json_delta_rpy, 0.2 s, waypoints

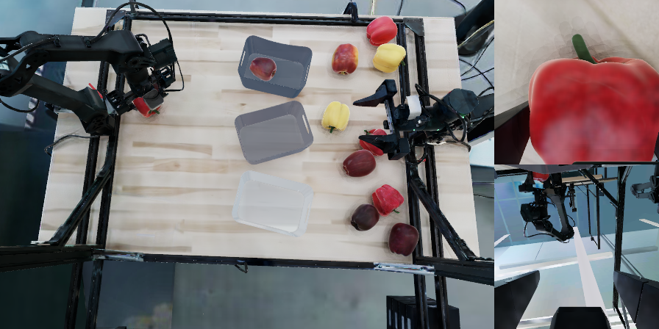R -34 -224 218, -8 99 9, -99 -9 10, 80. L 73 335 38, -10 11 -99, -65 75 14, 72. Camera -309 25 959, 21 1 -98, 3 -100 0

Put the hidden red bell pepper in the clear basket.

{"right": {"position": {"x": 0.0, "y": 0.0, "z": -0.2}}, "left": {"position": {"x": 0.0, "y": -0.1, "z": 0.0}, "rotation": {"roll": -0.1, "pitch": 0.0, "yaw": 0.0}, "grip": 0.38}}
